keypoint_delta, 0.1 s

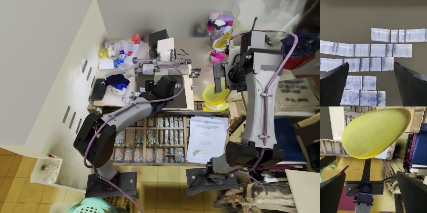R 254 550 405, -3 88 47, 100 -1 7, 87. L -15 711 504, -4 55 83, 100 4 2, 78. Camera 745, -1 86 51, 100 1 0

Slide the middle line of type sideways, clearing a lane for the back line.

R500500500 L476522500485521489495509488
